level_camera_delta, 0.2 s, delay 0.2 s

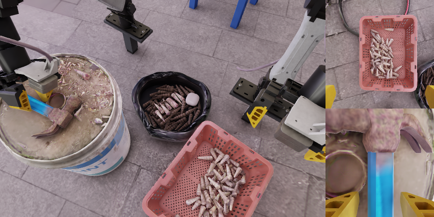R -305 460 254, 14 84 -52, -39 -43 -81, 42. L 212 380 135, -28 88 -39, -80 1 61, 94. Camera 845, -1 89 45, 100 1 0

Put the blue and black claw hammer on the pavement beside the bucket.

R499503499499500500491
